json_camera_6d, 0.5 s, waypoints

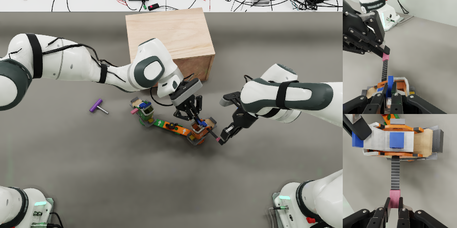R 201 104 954, -42 68 60, 68 -20 71, 17. L 102 27 958, 52 77 37, -77 61 -19, 9. Camera 1028, 2 -40 -92
{"right": {"position": [0.201, 0.104, 0.954], "rotation": [-0.603, -0.702, 0.378, 0.678, -0.202, 0.707], "gripper": 0.017}, "left": {"position": [0.102, 0.027, 0.958], "rotation": [0.372, 0.181, -0.910, -0.767, 0.612, -0.192], "gripper": 0.009}}

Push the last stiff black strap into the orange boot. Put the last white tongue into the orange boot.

{"right": {"position": [0.195, 0.099, 0.960], "rotation": [-0.601, -0.700, 0.387, 0.681, -0.194, 0.706], "gripper": 0.000}, "left": {"position": [0.102, 0.026, 0.958], "rotation": [0.369, 0.181, -0.912, -0.768, 0.612, -0.190], "gripper": 0.000}}
